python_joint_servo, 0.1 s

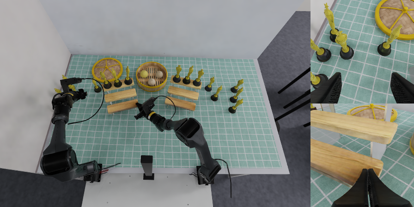R joints 44 123 -59 1 -43 1, 387 81 69, 70 65 -29, 68 -73 -1, 0. L joints 15 81 -63 0 34 1, 379 412 207, 66 19 -73, 26 -96 -1, 63. Camera -89 -18 1022, 46 -1 -89, 2 -100 2
right.servo_j([0.762, 2.151, -1.026, 0.013, -0.750, 0.011])
right.gripper.move(0.000)
left.servo_j([0.255, 1.415, -1.098, -0.002, 0.595, 0.012])
left.gripper.move(0.063)

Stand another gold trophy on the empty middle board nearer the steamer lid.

right.servo_j([0.761, 2.171, -1.008, 0.008, -0.709, 0.020])
left.servo_j([0.354, 1.405, -1.031, -0.009, 0.531, 0.012])
left.gripper.move(0.064)
